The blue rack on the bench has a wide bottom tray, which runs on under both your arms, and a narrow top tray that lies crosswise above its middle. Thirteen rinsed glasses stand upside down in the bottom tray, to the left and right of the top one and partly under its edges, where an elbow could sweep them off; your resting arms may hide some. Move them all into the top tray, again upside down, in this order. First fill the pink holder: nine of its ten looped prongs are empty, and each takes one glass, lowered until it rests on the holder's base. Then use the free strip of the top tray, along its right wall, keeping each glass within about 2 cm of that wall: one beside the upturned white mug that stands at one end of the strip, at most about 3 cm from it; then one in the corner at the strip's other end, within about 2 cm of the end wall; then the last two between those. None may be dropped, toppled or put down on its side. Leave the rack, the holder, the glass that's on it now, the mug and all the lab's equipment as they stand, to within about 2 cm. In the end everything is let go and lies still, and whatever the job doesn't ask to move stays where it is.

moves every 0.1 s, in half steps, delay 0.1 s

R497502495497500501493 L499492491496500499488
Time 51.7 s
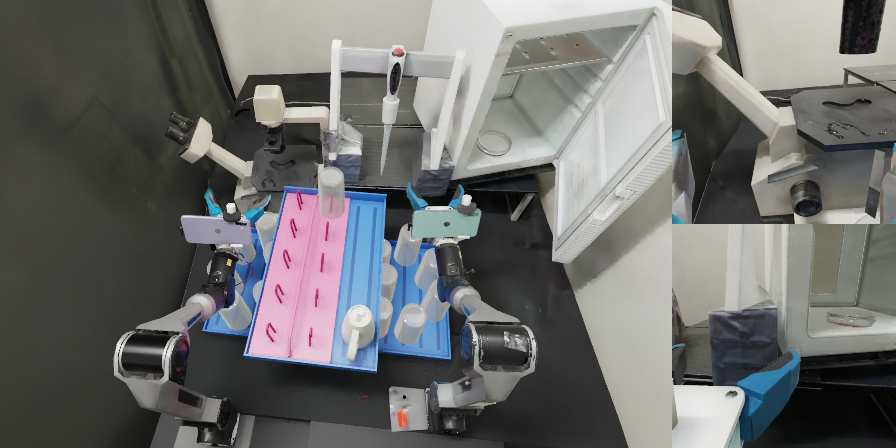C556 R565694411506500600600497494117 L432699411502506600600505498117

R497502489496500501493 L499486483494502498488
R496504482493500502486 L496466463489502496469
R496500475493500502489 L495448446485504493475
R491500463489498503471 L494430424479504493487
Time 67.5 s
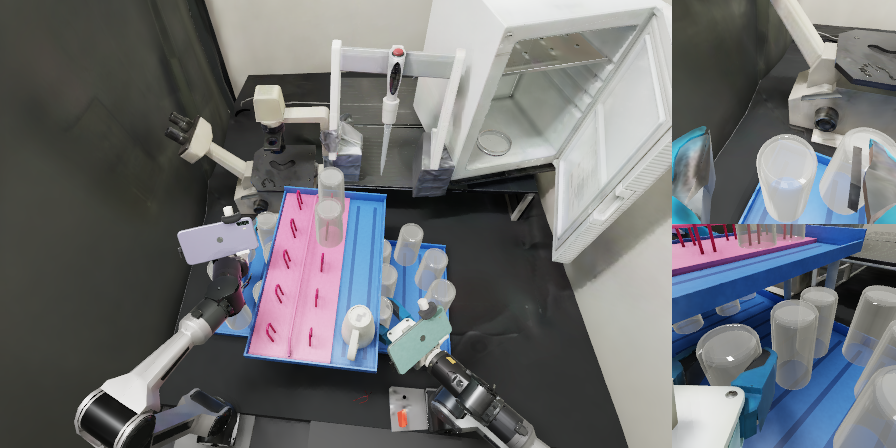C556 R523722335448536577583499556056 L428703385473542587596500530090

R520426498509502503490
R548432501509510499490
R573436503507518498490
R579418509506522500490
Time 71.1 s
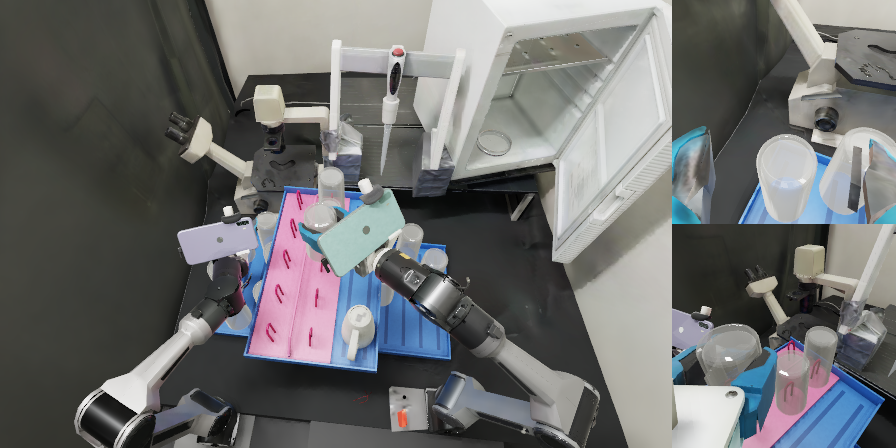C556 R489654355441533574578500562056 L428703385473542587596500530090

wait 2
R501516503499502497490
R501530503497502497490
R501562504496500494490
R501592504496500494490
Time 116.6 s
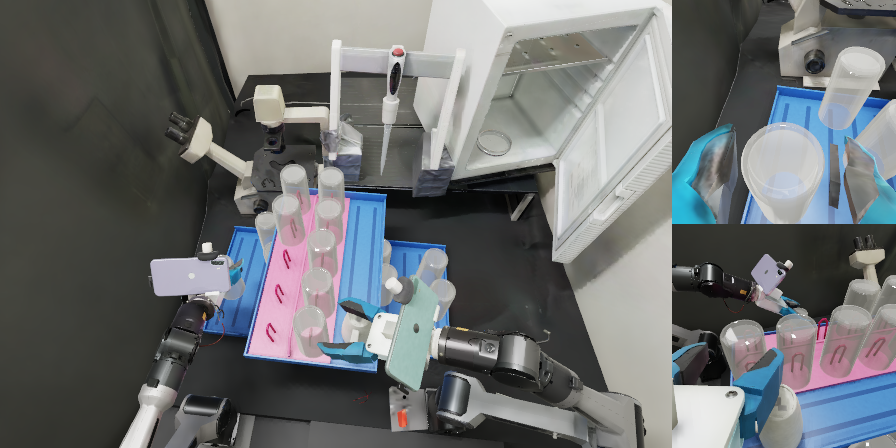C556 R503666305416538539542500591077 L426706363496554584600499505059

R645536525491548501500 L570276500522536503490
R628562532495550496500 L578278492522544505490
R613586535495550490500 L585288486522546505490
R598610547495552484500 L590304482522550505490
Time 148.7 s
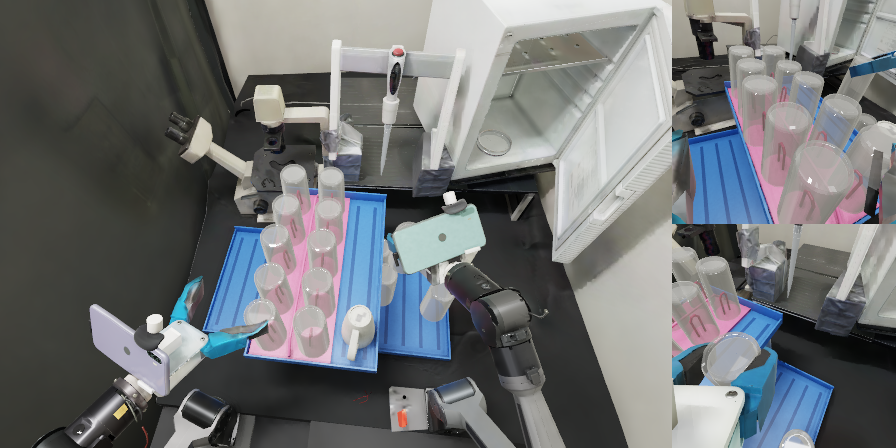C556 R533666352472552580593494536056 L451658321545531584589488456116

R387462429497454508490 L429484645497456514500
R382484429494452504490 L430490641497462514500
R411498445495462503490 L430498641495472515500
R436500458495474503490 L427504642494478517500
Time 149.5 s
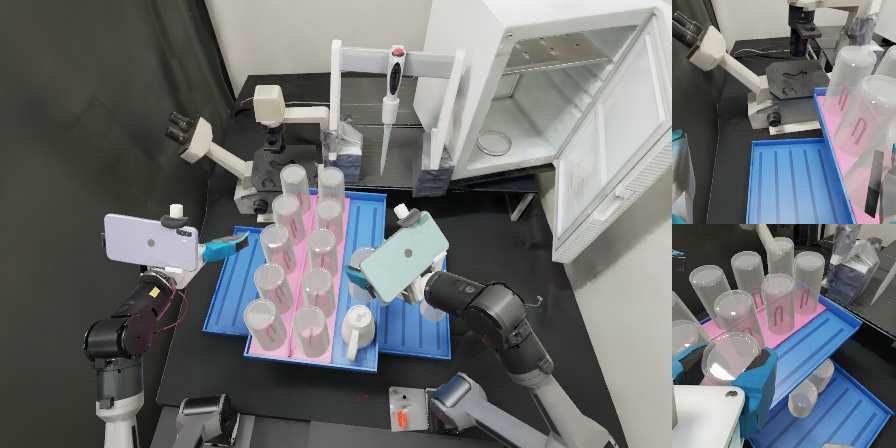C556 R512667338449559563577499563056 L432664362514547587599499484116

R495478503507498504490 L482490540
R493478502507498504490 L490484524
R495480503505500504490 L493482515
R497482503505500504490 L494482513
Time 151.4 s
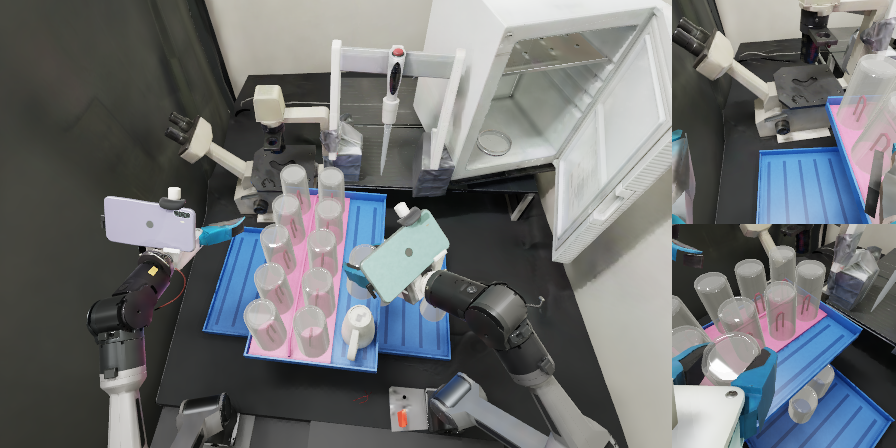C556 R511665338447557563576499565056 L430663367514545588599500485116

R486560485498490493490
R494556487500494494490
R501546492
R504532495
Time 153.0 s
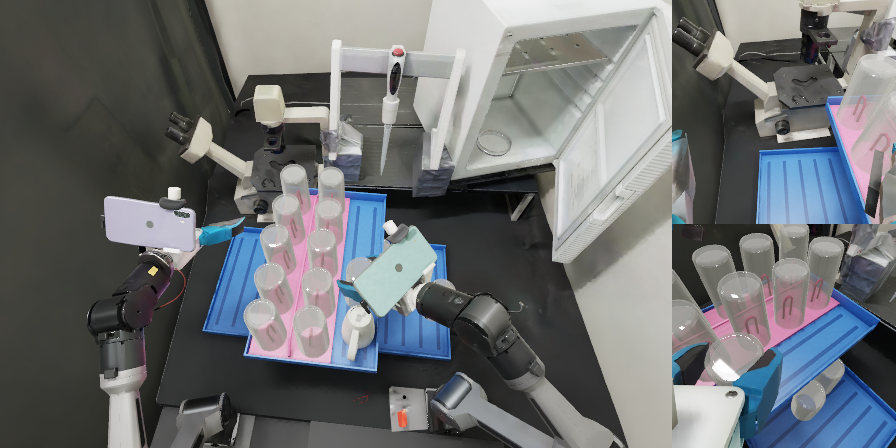C556 R509676336447559561574497568071 L430663367514545588599500485116

R516476482
R520462477
R532450468502506507500
R542446463502512513500
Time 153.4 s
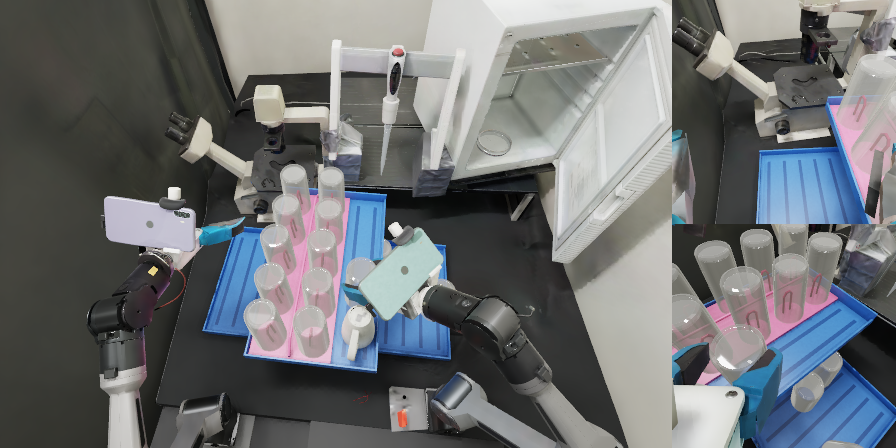C556 R513674332447560560574497568071 L430663367514545588599500485116

R561456468504524518512
R578468475508532520512
R588500483510540514517
R584530482510542508512
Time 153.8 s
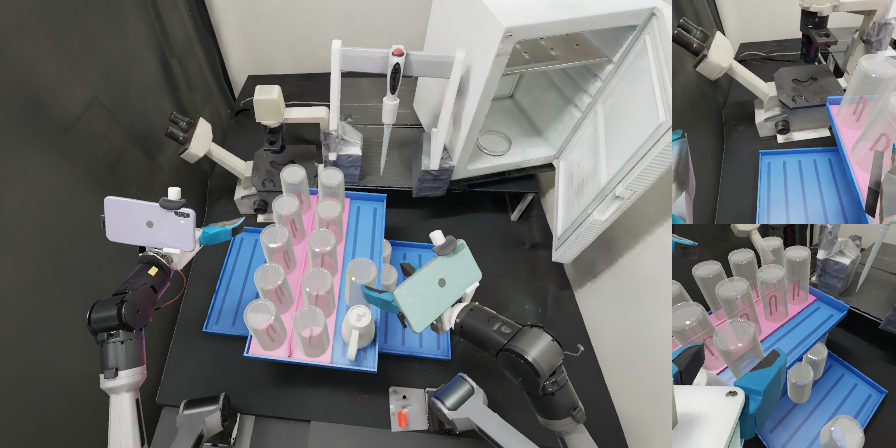C556 R526667328453551572584503554087 L430663367514545588599500485116

R578578488505542497506
R578606494501544492500
R566634499497540489500
R555648499496538486500
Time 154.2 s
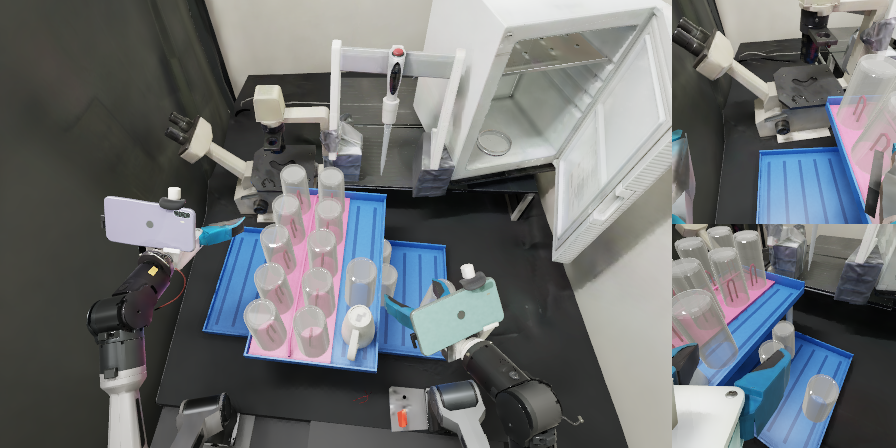C556 R540683326475551582595499530093 L430663367514545588599500485116

R535644508499526483500
R520634515503516478500
R494610530506504481500
R475588542510496489500
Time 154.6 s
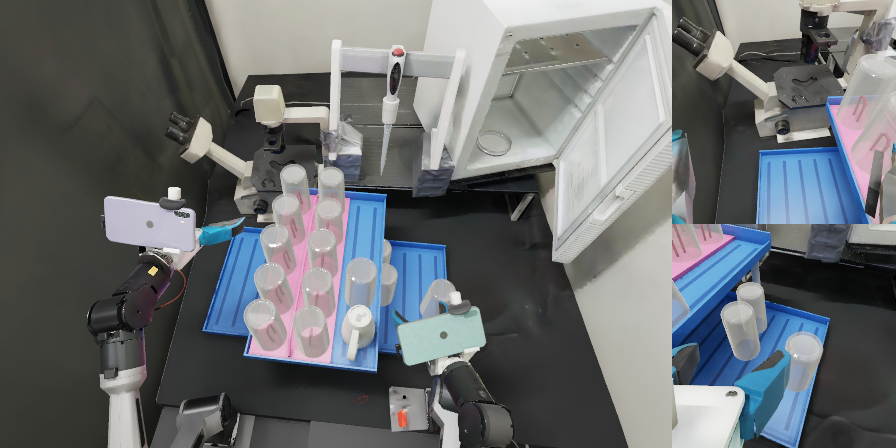C556 R545708327492553584598489516093 L430663367514545588599500485116

R462560557511488499500
R457540566513484506500
R467518556512486508500
R475506542508488507500
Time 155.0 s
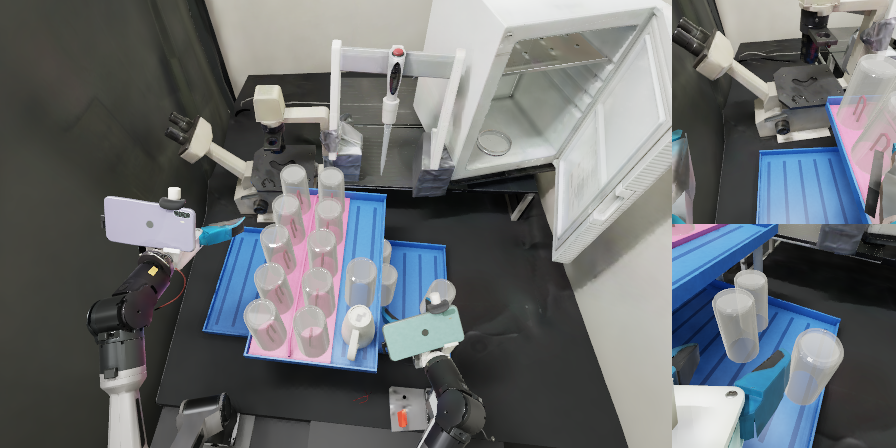C556 R540718337487549586597488521093 L430663367514545588599500485116

R485498525504492506500
R490496511501496504500
R496496507
R494498504
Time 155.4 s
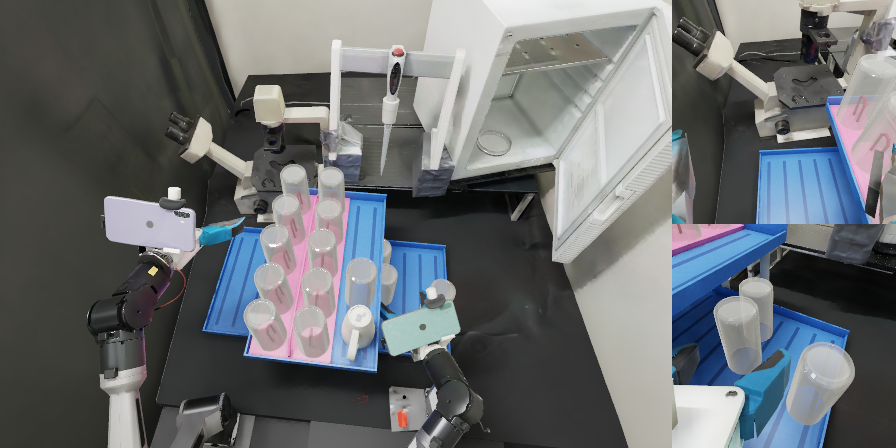C556 R539718339483547587596489525093 L430663367514545588599500485116

R497498503
R495498503
R497498503
R497498501
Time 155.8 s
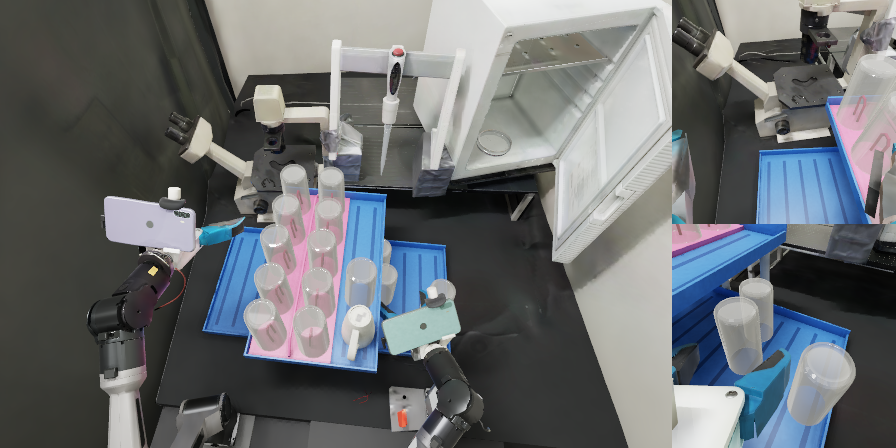C556 R538718339483547587596490525093 L430663367514545588599500485116

hold
hold
hold
R496502507500496500500
R493504515501494503500
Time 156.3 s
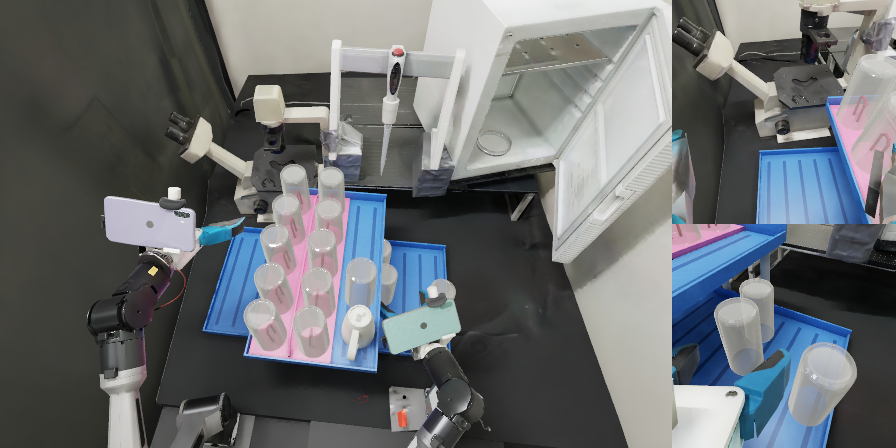C556 R538718339482547586596491525093 L430663367514545588599500485116

R492506523501490504500
R489506526500486506500
R490504524498484506500
R489502522499482504500
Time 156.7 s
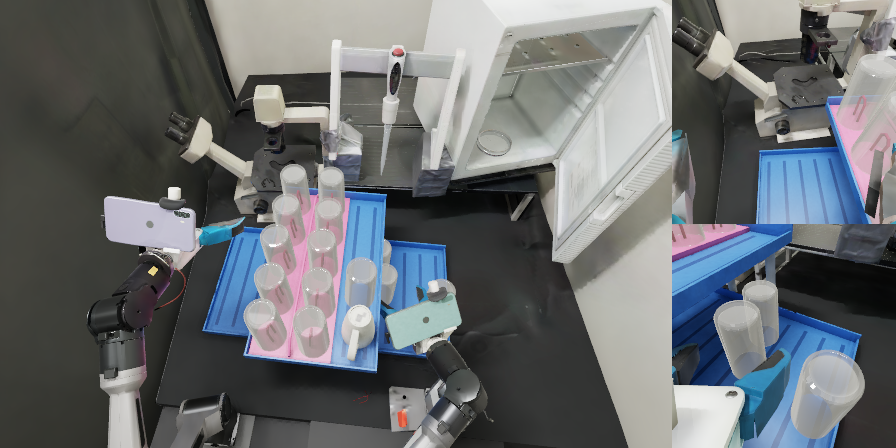C556 R536719343474547584595495532093 L430663367514545588599500485116

R487502521499480504500
R489502522499482504500
R492498523501480504500
R494496525503480505500
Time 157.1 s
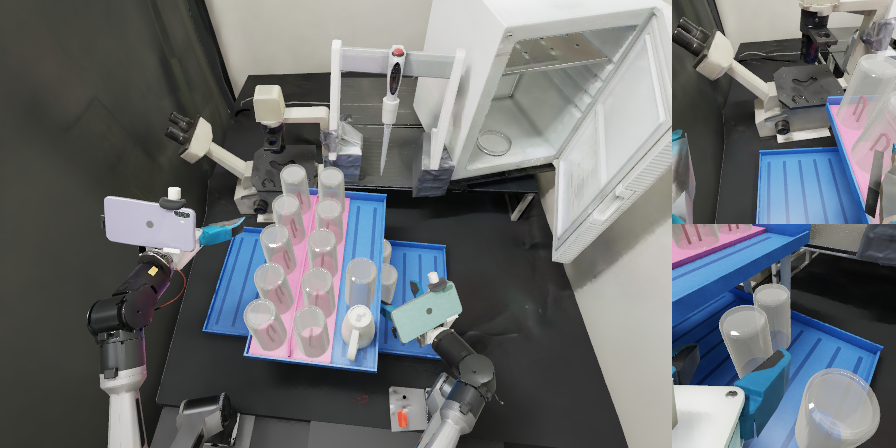C556 R534719346463547580591500542093 L430663367514545588599500485116

R489490526504476501500
R480486527506470502500
R477488532505468497500
R475492538506466496500
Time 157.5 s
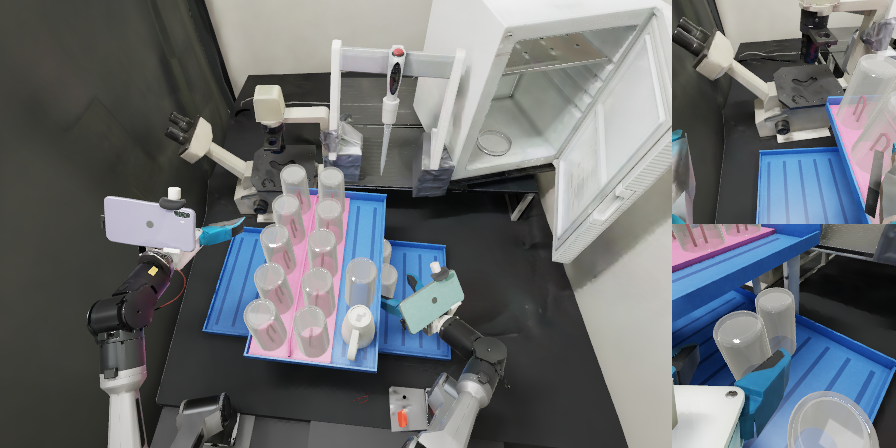C556 R532719350450546573584503555093 L430663367514545588599500485116

R473498537506470494500
R478502535506474494500
R482504528506482494500
R486502523504486495500
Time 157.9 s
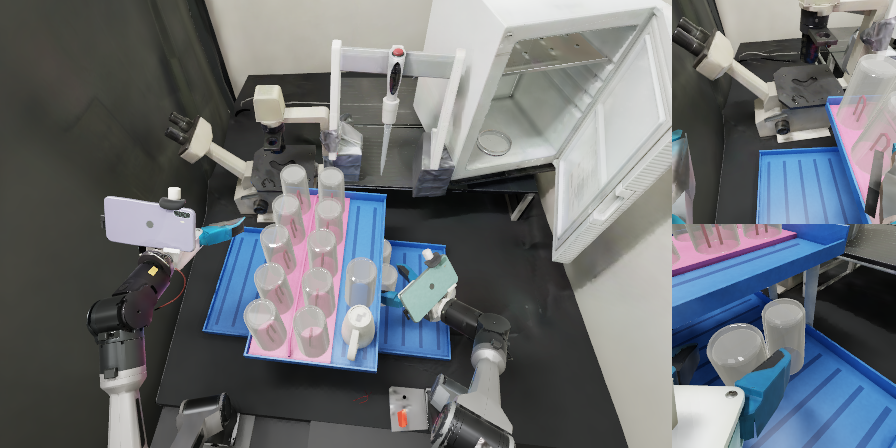C556 R528720355440546565574502567093 L430663367514545588599500485116

R493500515504492495460
R497496509503496497460
R500496506503498497460
R499492504503498497460
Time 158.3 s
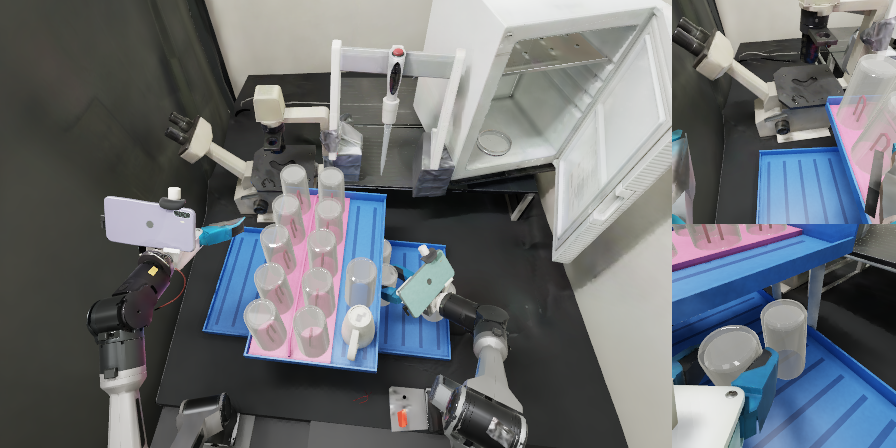C556 R527722356438547563572502569056 L430663367514545588599500485116

R499492504503498497460
R499492504503498497460
R499494504503500499460
R501494503
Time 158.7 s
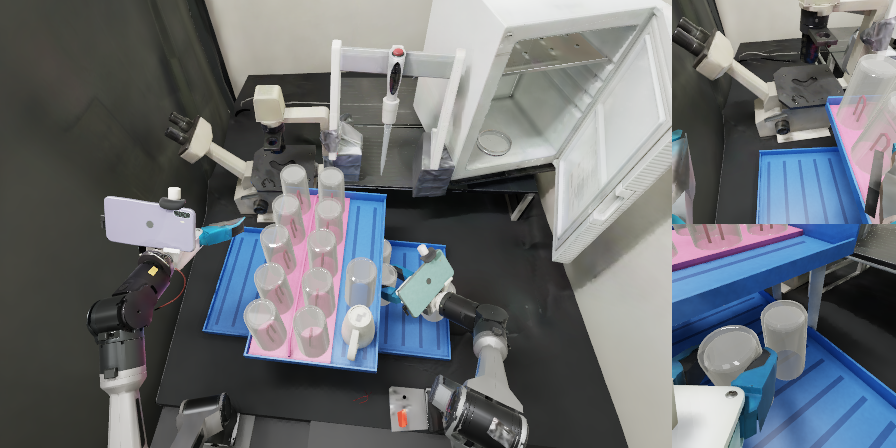C556 R527722356438547563572501569056 L430663367514545588599500485116

R501494503
R497468503505500504490
R492442504508502507490
R505442504505504504490
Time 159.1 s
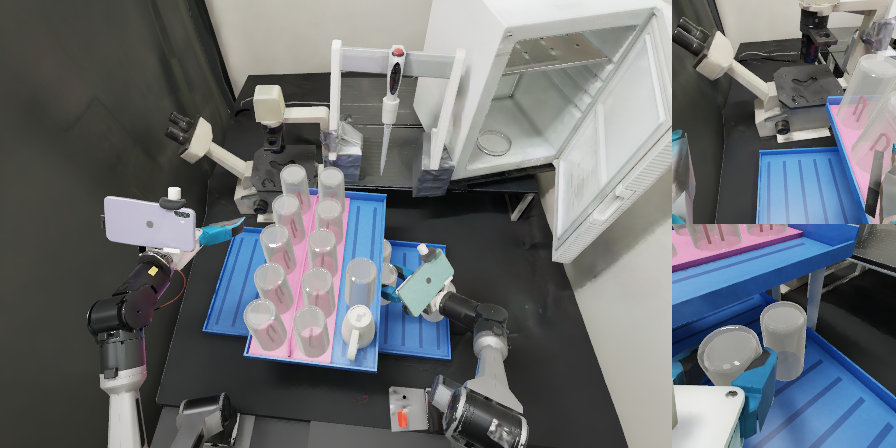C556 R527719357439546564572499569056 L430663367514545588599500485116

R516452501501508498490
R544464506494518492490
R565468513492526487490
R577452530493536489490
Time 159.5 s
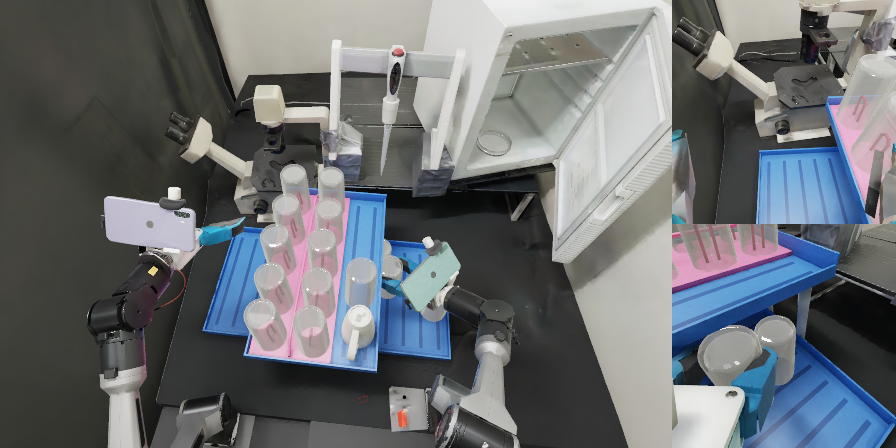C556 R532713358445549568577497564056 L430663367514545588599500485116

R580434544494542492490
R570398557501546498490
R554368566508546503490
R532352568513538504490
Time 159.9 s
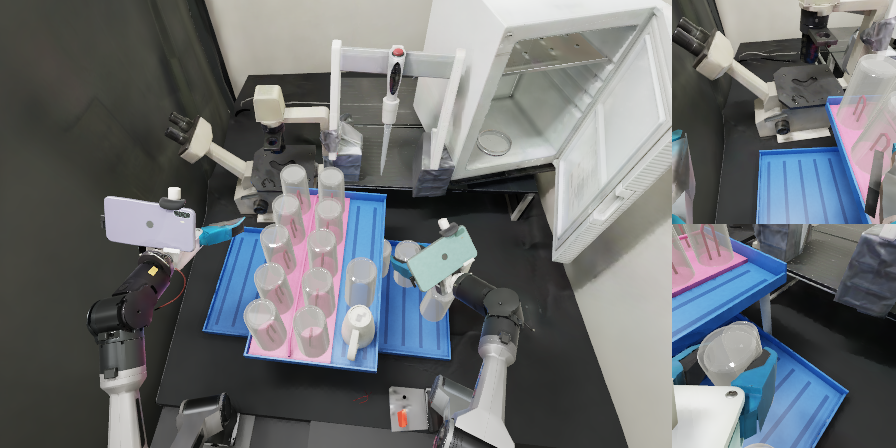C556 R543700366463553576588494547056 L430663367514545588599500485116

R522348568517534506490
R502346570520526504490
R489348577522520505490
R477366577521516507490
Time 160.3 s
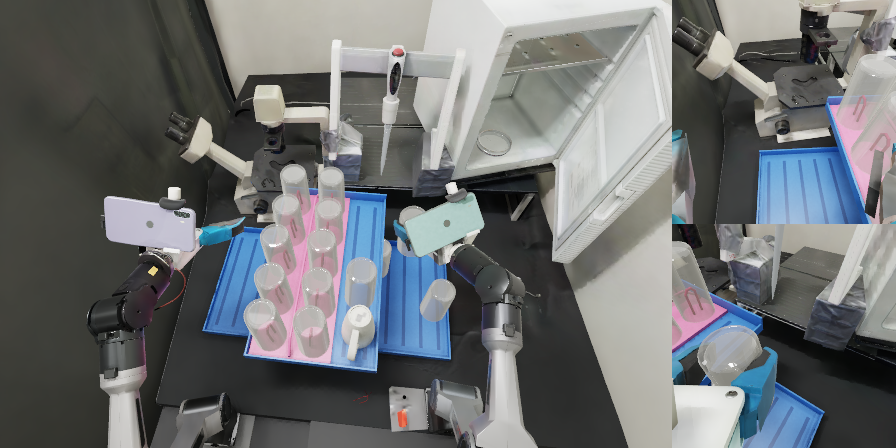C556 R542677376472547584593492535056 L430663367514545588599500485116

R467382575520512509490
R446410575515508511490
R430428578512504515490
R420456575508504513490
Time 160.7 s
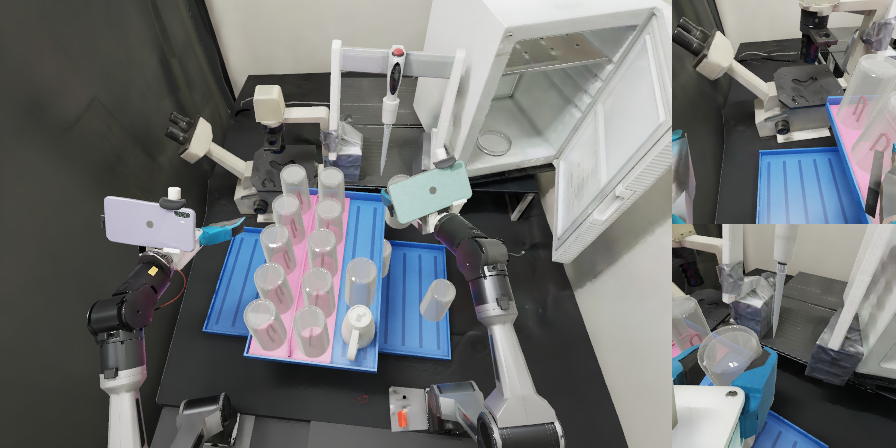C556 R532666387473544586594494533056 L430663367514545588599500485116

R419474572504502512490
R437486557504504508490
R456490544503504505490
R480478529507504504490
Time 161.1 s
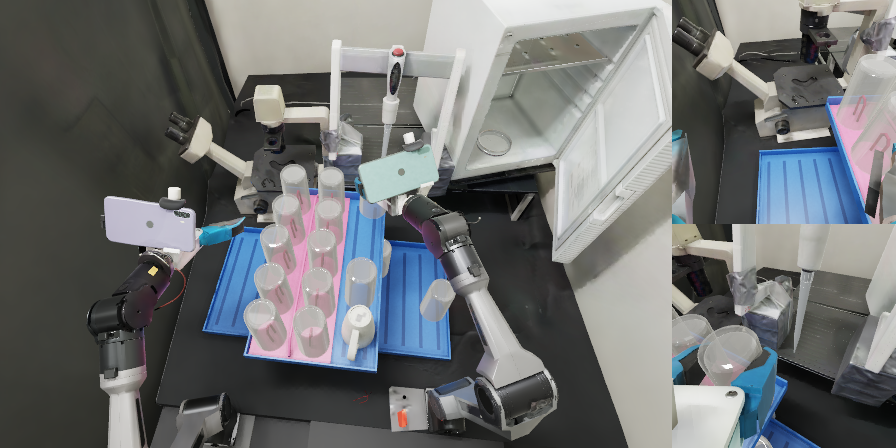C556 R519670394471548583594500533056 L430663367514545588599500485116

R496466520511502504490
R502462513513502504490
R503460511514502503490
R503460511514502503490
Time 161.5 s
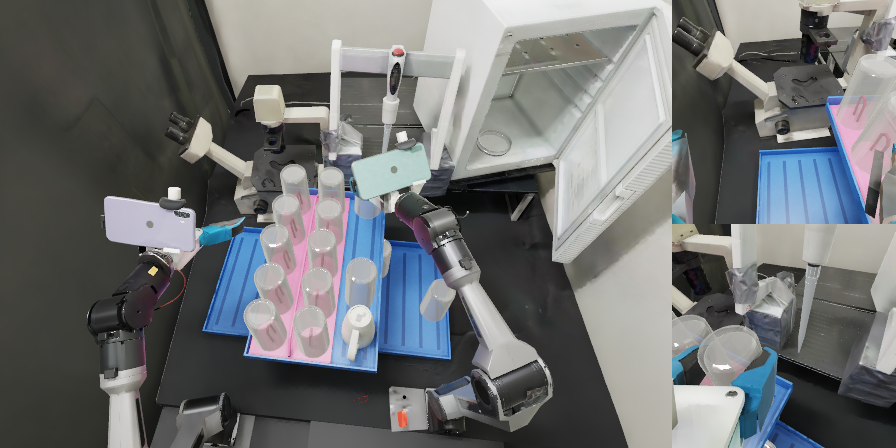C556 R518671395472549583595500532056 L430663367514545588599500485116

R503460511514502503490
R503464509512502502490
R502470507509500503490
R501480503506500502490
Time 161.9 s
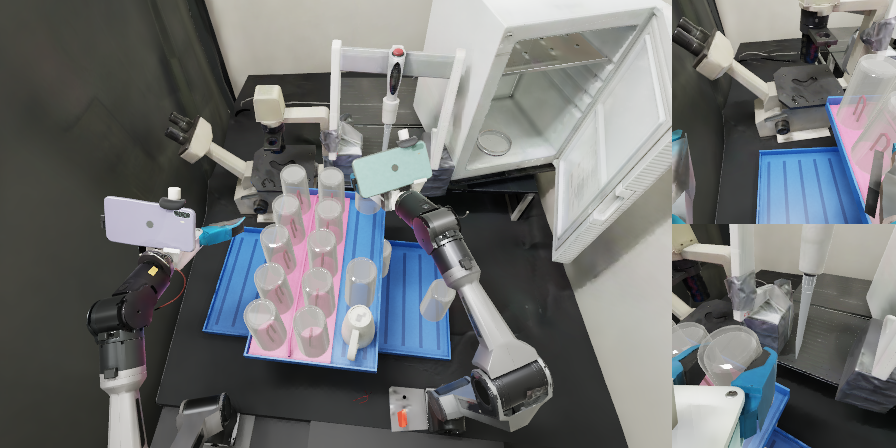C556 R518668397472545585595499531056 L430663367514545588599500485116

R500488500
R501494498
hold
hold
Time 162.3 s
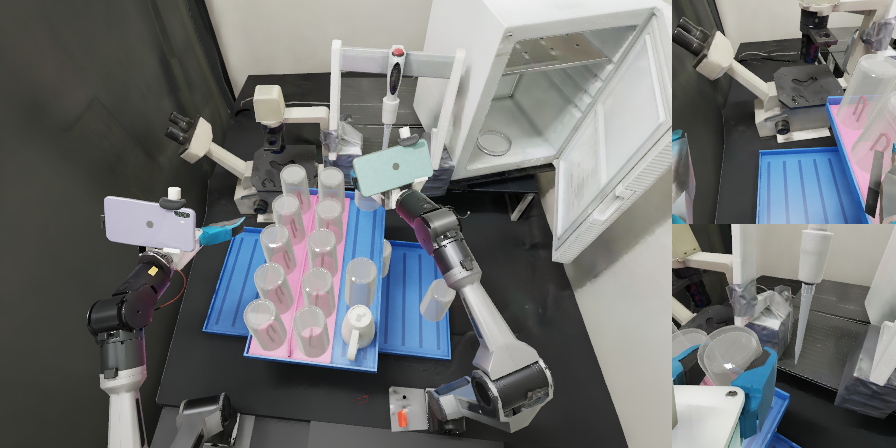C556 R518666397472543586595499531056 L430663367514545588599500485116

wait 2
R501512498497500497490
R501522498496500494490
R501540498494498494490
R501556498491498491490
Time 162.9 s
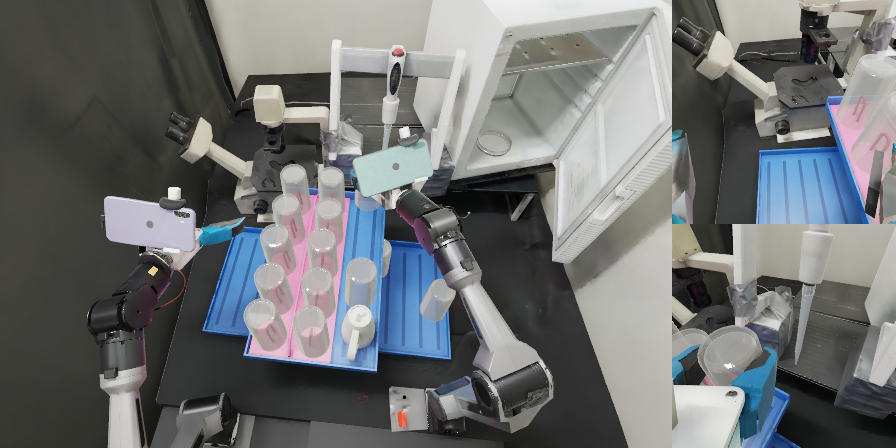C556 R518666397472543586595499532056 L430663367514545588599500485116

R501564498490498492490
R499562497493500496490
R498554499495500496490
R498544499
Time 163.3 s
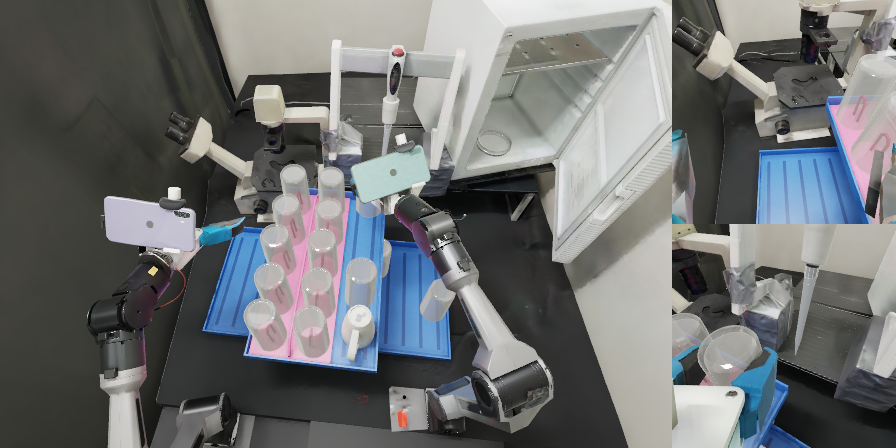C556 R519674397473547584595497532056 L430663367514545588599500485116

R501528498496500499516
R499518497498500499516
R499512497498500499514
R499524496494500498500
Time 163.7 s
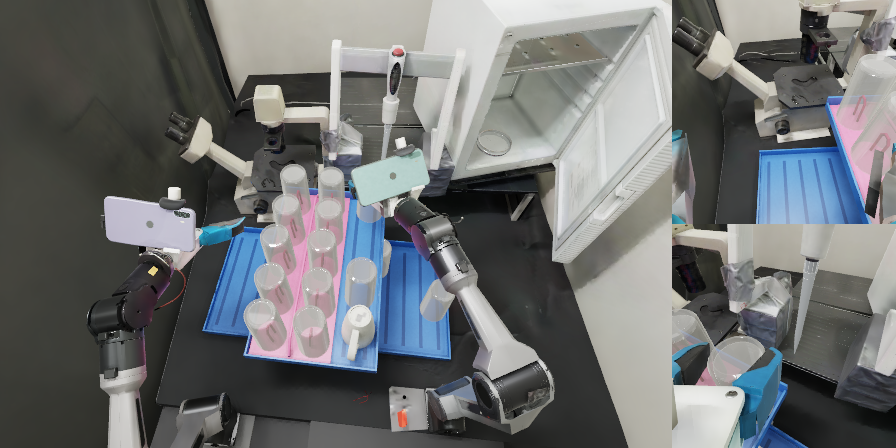C556 R519672397472544586595497532070 L430663367514545588599500485116

R499538496491500497500
R500540494489500496500
R502538494489500496500
R499536496491500497500
R501534496491500497500
R501524490492500497500
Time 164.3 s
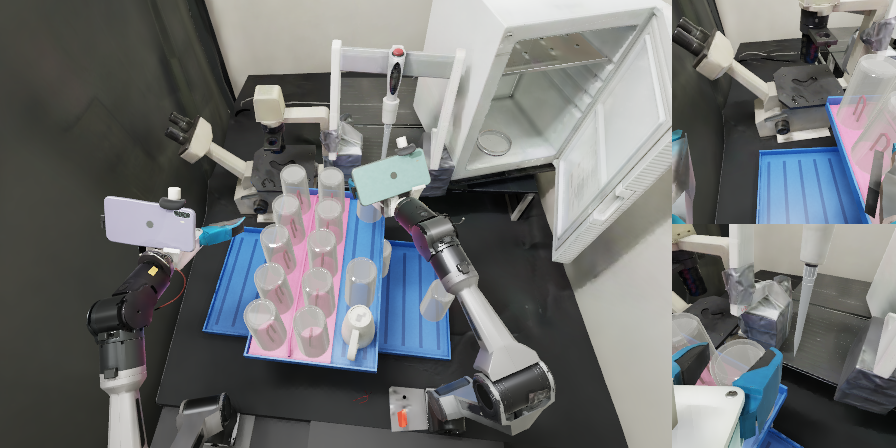C556 R519673397473545585595497532071 L430663367514545588599500485116

R503510486494500498500
R506494477
R509478467
R516466453497498501500
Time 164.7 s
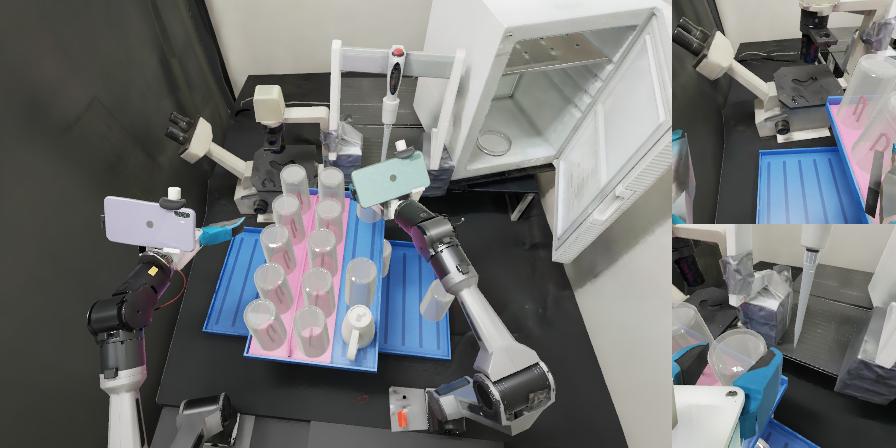C556 R520676394473549583595497532071 L430663367514545588599500485116

R523458444497496501500
R535470440496494501508
R545482441496492501508
R563516443492490497520
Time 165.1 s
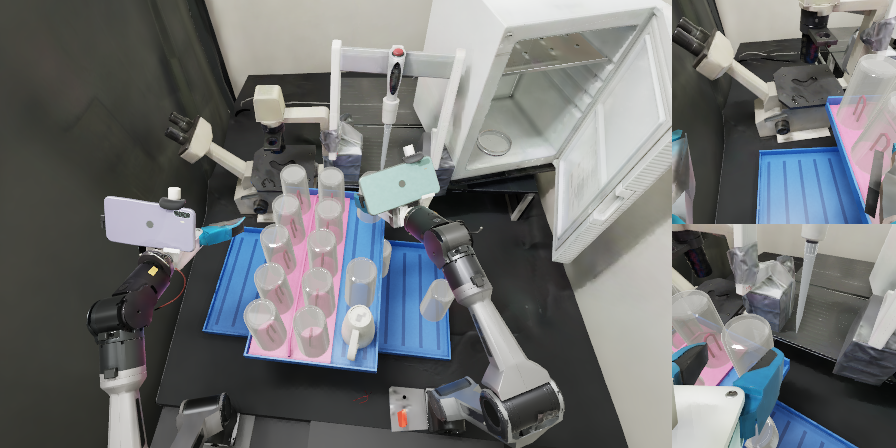C556 R524673385471552580594499534078 L430663367514545588599500485116

R574552442489486494516
R579582446489482490508
R578594450489476488500
R564590458498472487500
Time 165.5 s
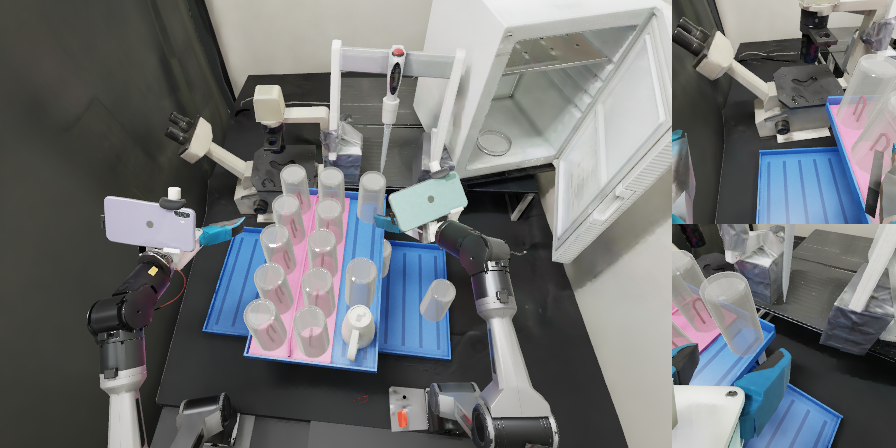C556 R538685376467560573591500541093 L430663367514545588599500485116

R550580464504470487500
R530574472510466489500
R518568477514464490500
R501564484516466495500
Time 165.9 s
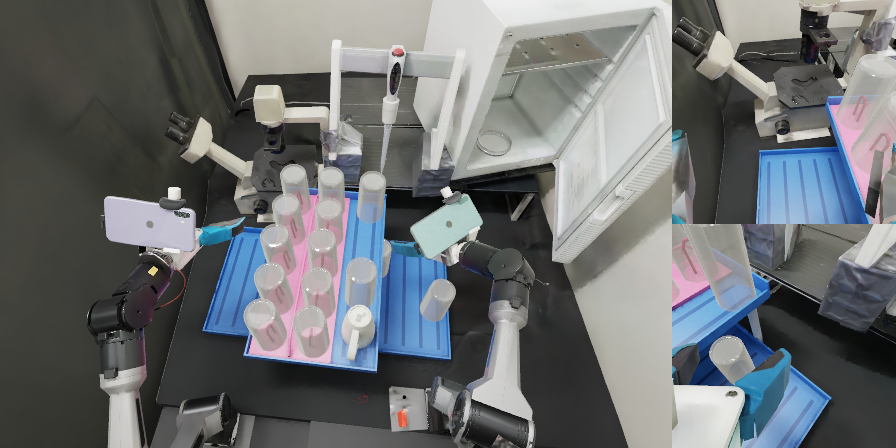C556 R546699370459561568583494556093 L430663367514545588599500485116

R491562489516468501500
R485546493515476505500
R484530497513482506500
R487510500509490505500
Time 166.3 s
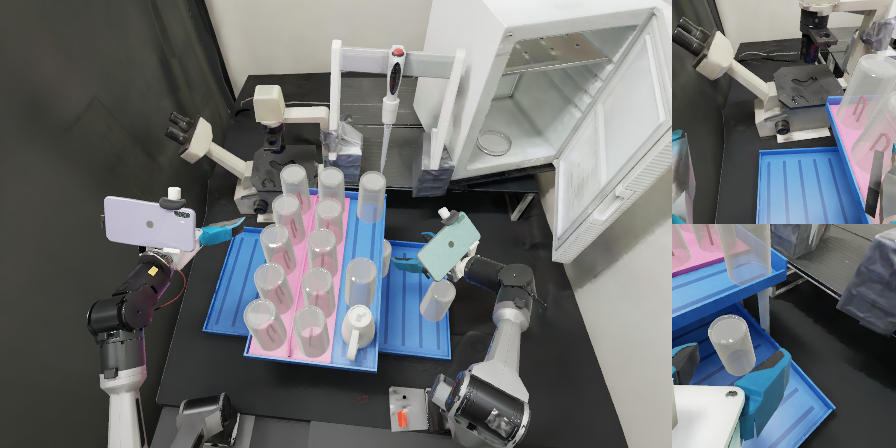C556 R544709368449556565574490567093 L430663367514545588599500485116

R493498502507496504500
R497494501
R497494501
R497494501
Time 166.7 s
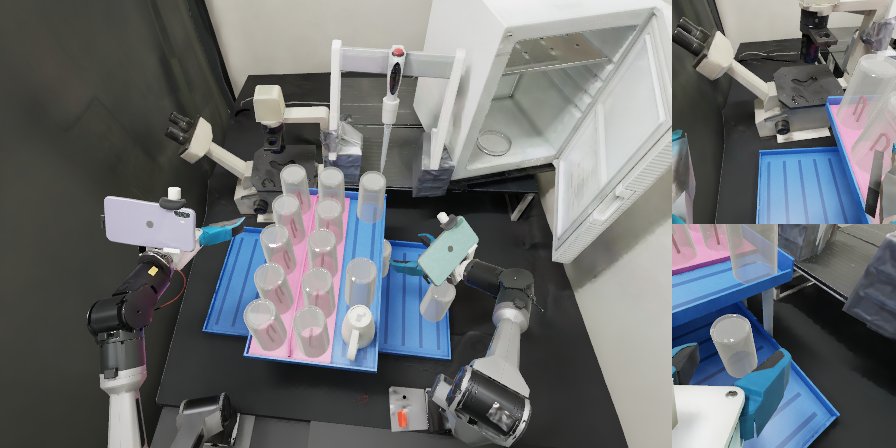C556 R544710369448554565573489567093 L430663367514545588599500485116

R497494501
R500494500
hold
hold
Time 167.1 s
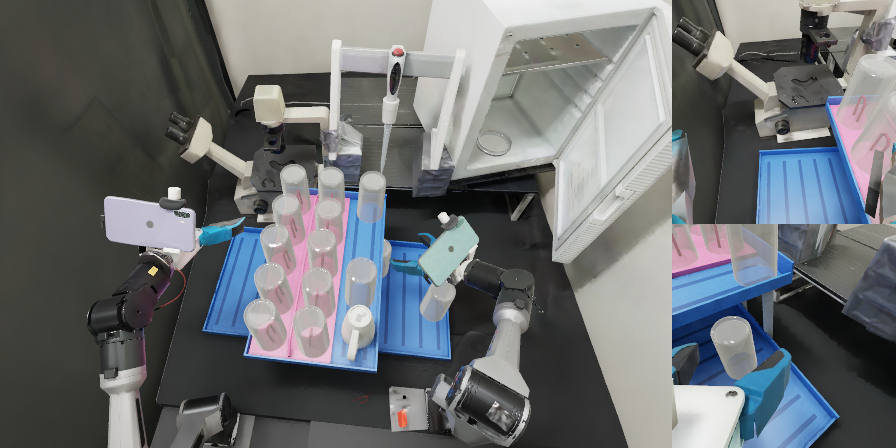C556 R544709369447553566573489567093 L430663367514545588599500485116

hold
hold
R491508501501496503500
R484514503503494505500
R464530507506488515500
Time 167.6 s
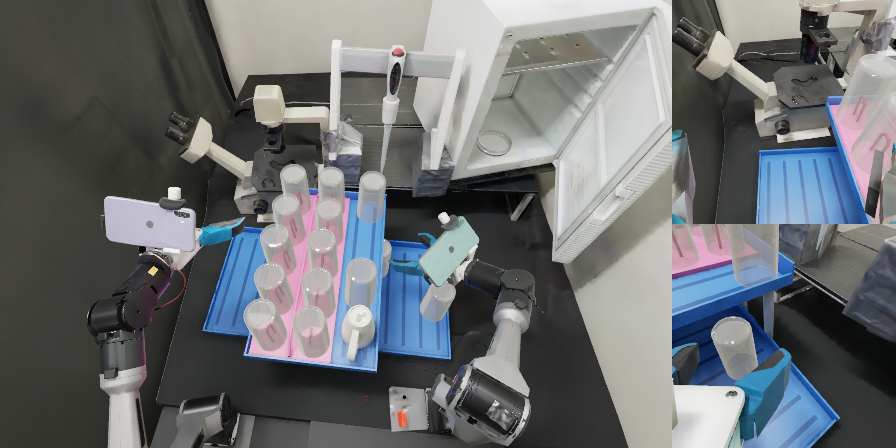C556 R543710369445552566572490568093 L430663367514545588599500485116

R446542510510484522500
R430546519510484528500
R421544529509484530500
R430530534506488521500
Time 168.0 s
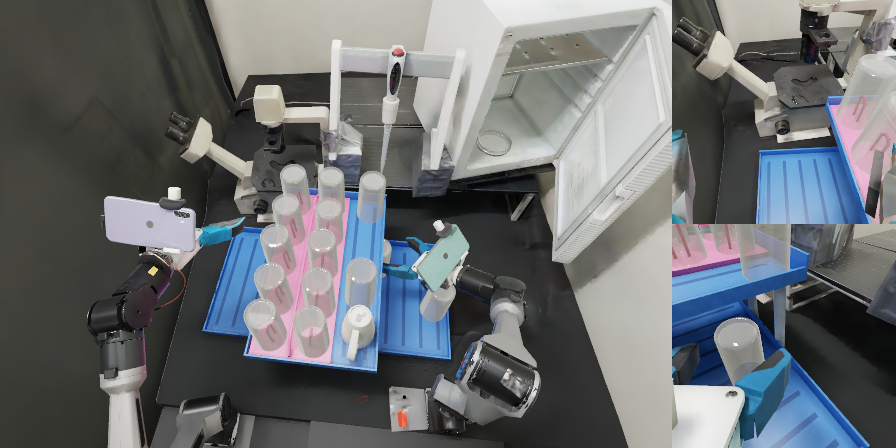C556 R534718371434541563568498573093 L430663367514545588599500485116

R442520535505490510500
R459512528503492503500
R473510525
R487504519503498497460
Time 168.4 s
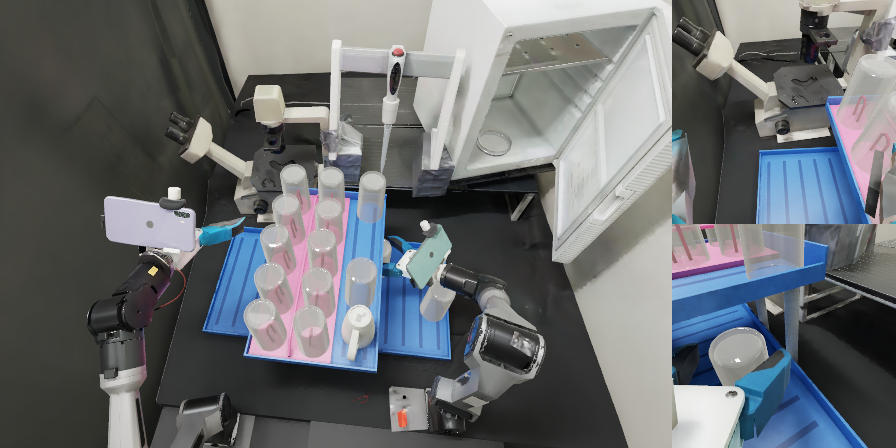C556 R525722375428536559564502576093 L430663367514545588599500485116

R496498513503500497460
R499496510503500497460
R499496508503498497460
R500498506501498496460
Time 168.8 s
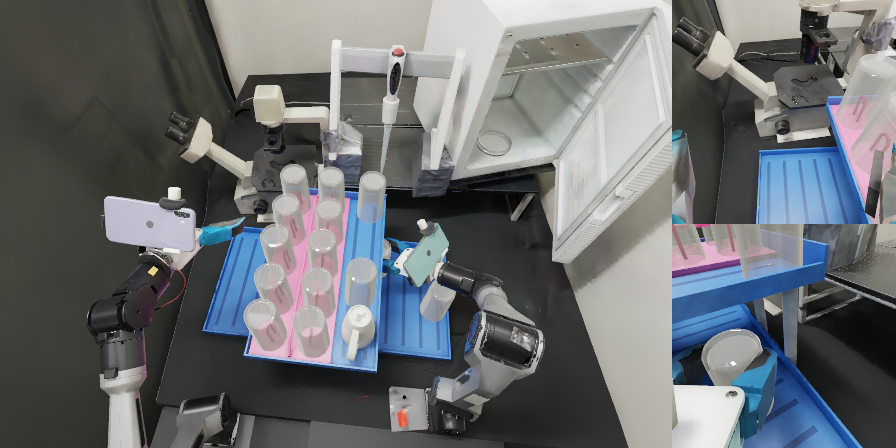C556 R525722376429536560565502576056 L430663367514545588599500485116

R500498506501498496460
R501498504501498498460
hold
hold
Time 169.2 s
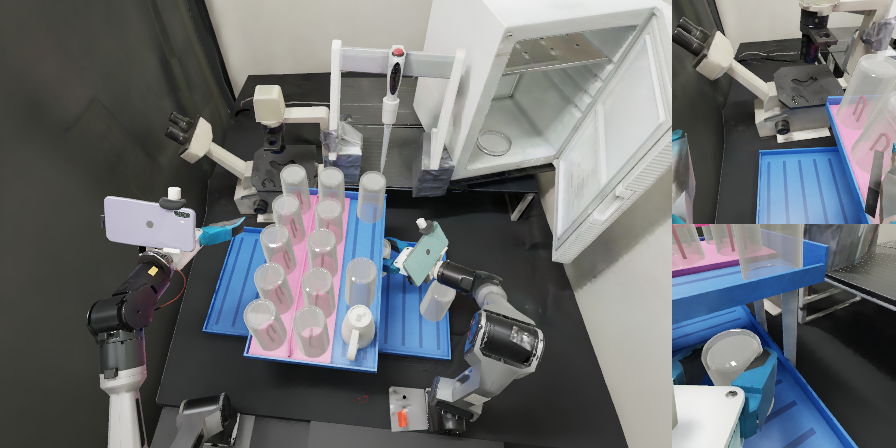C556 R525722377429537560564501577056 L430663367514545588599500485116

R496468501505500504490
R492438499508502509490
R509436499508506503490
R524438497508508494490
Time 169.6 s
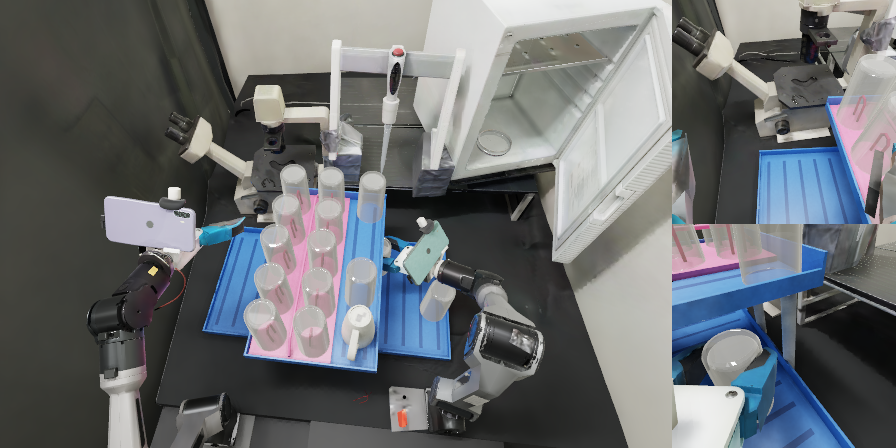C556 R525718377429536561565500576056 L430663367514545588599500485116

R555450499504520487490
R582458500498534480490
R590448502494546485490
R587434504492552493490
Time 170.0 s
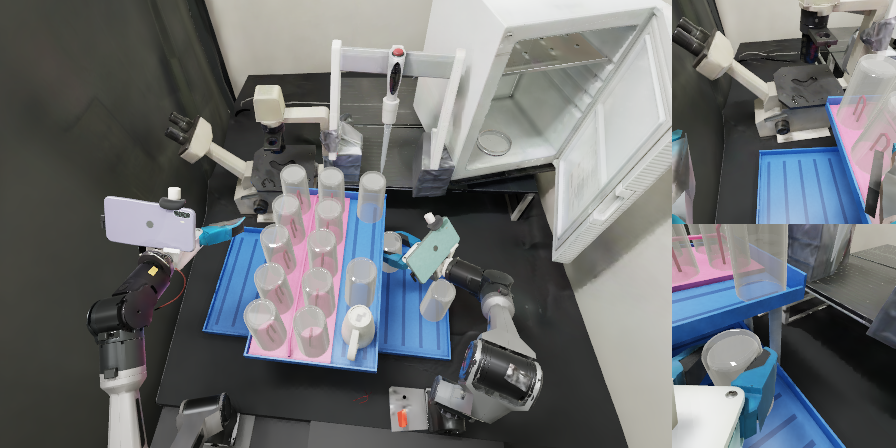C556 R535713377443543570575492566056 L430663367514545588599500485116

R568406504495554503490
R552384502499554508490
R531356502507548511490
R511338497516542509490
